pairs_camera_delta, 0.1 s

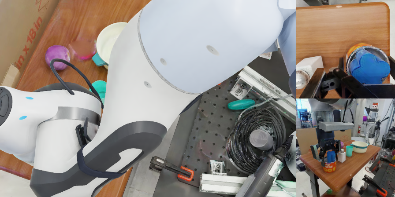R -155 154 829, 20 41 89, -36 87 -32, 71. Camera 870, 0 -34 -94

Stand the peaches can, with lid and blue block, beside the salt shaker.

position x=+0 y=-1 z=-2 rotation rx=-0.1 ry=+0.0 rz=+0.0 grip=+17
